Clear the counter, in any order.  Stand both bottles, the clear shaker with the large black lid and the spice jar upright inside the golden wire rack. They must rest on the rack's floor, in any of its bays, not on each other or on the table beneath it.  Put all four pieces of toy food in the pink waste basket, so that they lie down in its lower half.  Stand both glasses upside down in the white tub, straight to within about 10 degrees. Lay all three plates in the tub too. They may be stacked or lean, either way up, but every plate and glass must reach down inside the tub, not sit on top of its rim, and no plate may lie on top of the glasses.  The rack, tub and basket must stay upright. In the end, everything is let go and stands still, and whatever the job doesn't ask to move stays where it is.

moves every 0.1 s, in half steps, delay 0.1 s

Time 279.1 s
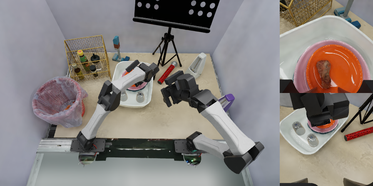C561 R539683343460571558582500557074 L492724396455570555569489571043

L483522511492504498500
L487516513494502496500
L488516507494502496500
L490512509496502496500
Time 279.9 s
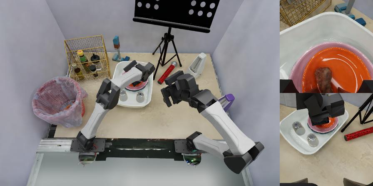C561 R539683343460571558582500557074 L489730400455572554571491570043

L492504506496500494500
L494502504496500494500
L496502502496500494500
L496502500496498494500
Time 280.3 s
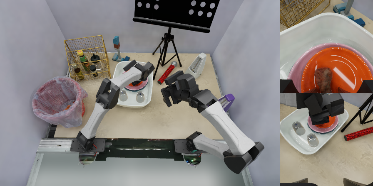C561 R539683343460571558582500557074 L488730401456572554571491570043

L496502500496498494500
L496502500498498494500
L496502500498498494500
L496502498496498494500
L496502498496498494500
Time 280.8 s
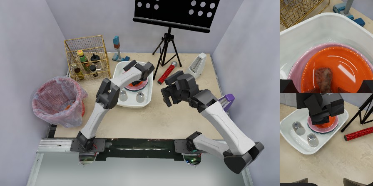C561 R539683343460571558582500557074 L488731401456572554571491569043

L496502498496498494500
L496502498496498494460
L496502498498498494460
L500500500498498492470
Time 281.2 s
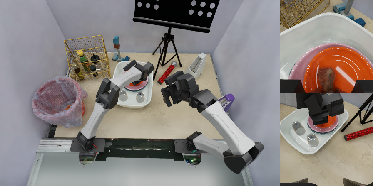C561 R539683343460571558582500557074 L488731401456572554572492569030

L500500498498498494471
L500500498498498494471
L500500498498498494471
L500500498498498494490
L500500500498498494490
L500500498498498494490
L500500498498498494490
L502484502500498492490
L504470506501498490490
L502450498501498490490
L498428492501498490490
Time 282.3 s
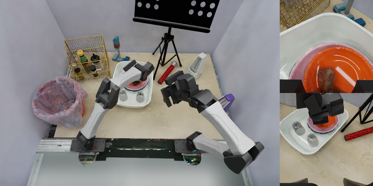C561 R539683343460571558582500557074 L488731401456572554571492569029

L498414492503498490490
L504400498509498487490
L513402509515498485490
L515410515517498485490
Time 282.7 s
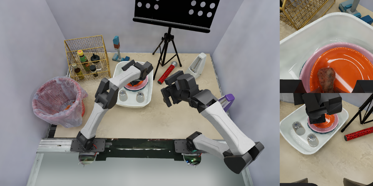C561 R539683343460571558582500557074 L485728397454574549571498570029

L515424515515498487490
L511434511513498489490
L511438511513498489490
L511440511513498489490
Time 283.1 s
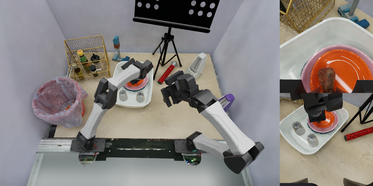C561 R539683343460571558582500557074 L485725397455574550571496570029

L511440511513498489490
L511440511513500489490
L511440511513500489490
L511444511513500489490
L509452510512500491490
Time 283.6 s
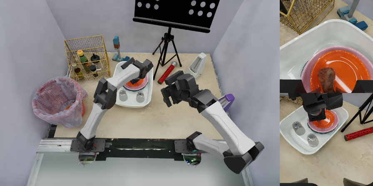C561 R539683343460571558582500557074 L486723398456574551571494570029

L508460508510500493490
L506464508508500494490
L506464508508500494490
L506464508508500494490
L506464508508500494490
L506464508508500494490
L506464508508500496490
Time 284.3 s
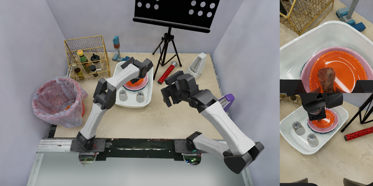C561 R539683343460571558582500557074 L486722398457574551571493570029

L504470506506500496490
L502482502
L500494500
hold
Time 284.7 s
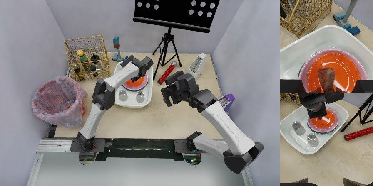C561 R539683343460571558582500557074 L487718399459574554571488570029

hold
hold
hold
hold
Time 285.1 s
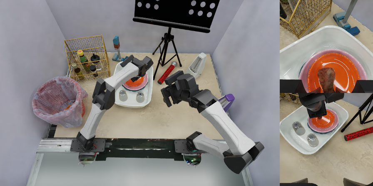C561 R539683343460571558582500557074 L487718399459574554571488570029

L490480495
L481458491
L459428484
L441404481
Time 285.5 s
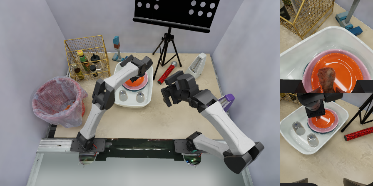C561 R539683343460571558582500557074 L485716398458574552571491570029

L418400471502504500490
L404418459496506504490
L399444452488506509490
L399460450486508509490
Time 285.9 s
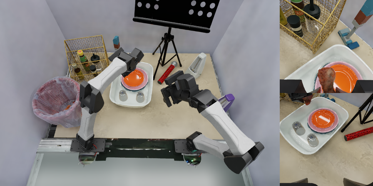C561 R539683343460571558582500557074 L472696394460573556569484570029

L409472451486508509490
L419476455488508509490
L432480460488508509490
L434486460488508509490
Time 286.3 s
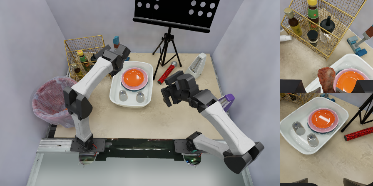C561 R539683343460571558582500557074 L457686388459573555570486570029

L431488458488508509490
L431488456488508507490
L431486456488508507490
L429488456488508507490
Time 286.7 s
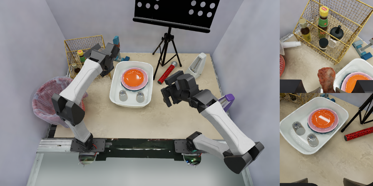C561 R539683343460571558582500557074 L446680383459573555571487569029

L431492456486508509490
L431496454486508509490
L433496454486508507490
L435498456486508507490
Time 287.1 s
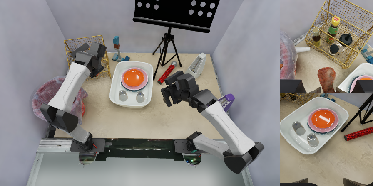C561 R539683343460571558582500557074 L434673376459573555571488569029

L435498454486508507490
L435502452486508507490
L435506452484508507490
L435508450484510507490
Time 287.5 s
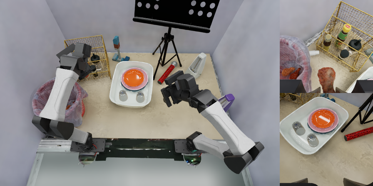C561 R539683343460571558582500557074 L422668370458572555571489570029

L435512450484510507490
L439514451484510507490
L441514451486510505490
L441516451486510505490
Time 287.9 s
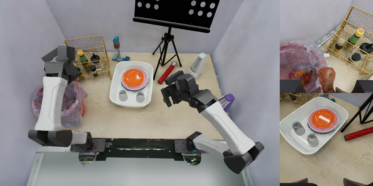C561 R539683343460571558582500557074 L410665361456572553571492570029

L441516453486510505490
L441520455486510505490
L441524455486510505490
L448528459486512503490
